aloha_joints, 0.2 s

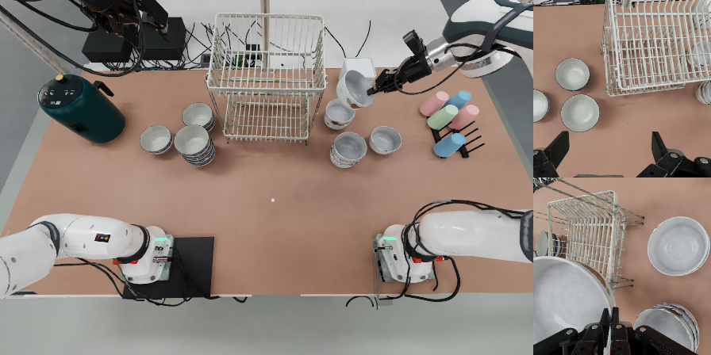R joints -5 -9 5 -128 46 117 -27, 511 -362 329, 7 62 -78, 13 -78 -61, 7. L joints -7 -26 -17 -101 -14 95 -15, 399 274 611, 24 -23 -94, -18 -97 19, 89. Camera -55 18 936, 36 1 -93, -1 -100 -2
[-0.120, -0.453, -0.288, -1.764, -0.236, 1.657, -0.256, 1.00, -0.079, -0.150, 0.095, -2.234, 0.802, 2.040, -0.471, 0.08]

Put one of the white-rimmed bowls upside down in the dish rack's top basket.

[-0.143, -0.525, -0.310, -1.806, -0.282, 1.697, -0.302, 1.00, -0.083, -0.314, 0.061, -2.348, 0.890, 1.961, -0.512, 0.00]
